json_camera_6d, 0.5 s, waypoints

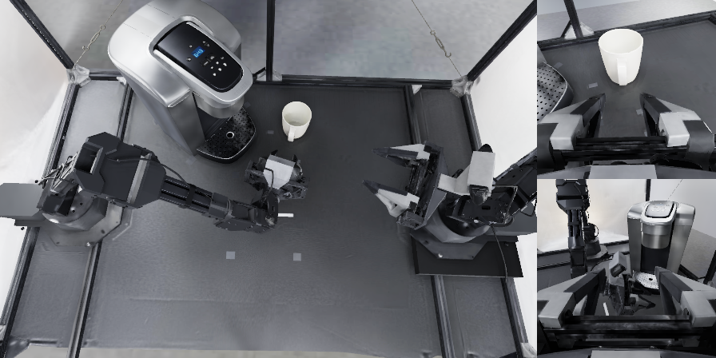R 190 -21 597, -93 -35 12, 36 -87 32, 58. L 42 -58 848, 24 -71 66, 96 28 -5, 41. Camera 866, 2 -35 -94
{"right": {"position": [0.190, -0.021, 0.597], "rotation": [0.011, -0.344, -0.939, 0.364, -0.873, 0.325], "gripper": 0.058}, "left": {"position": [0.042, -0.058, 0.848], "rotation": [0.149, -0.645, -0.749, 0.958, 0.281, -0.051], "gripper": 0.041}}

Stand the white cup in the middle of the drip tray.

{"right": {"position": [0.190, -0.021, 0.597], "rotation": [0.011, -0.345, -0.939, 0.364, -0.873, 0.325], "gripper": 0.059}, "left": {"position": [0.044, -0.066, 0.841], "rotation": [0.118, -0.640, -0.760, 0.962, 0.264, -0.073], "gripper": 0.042}}
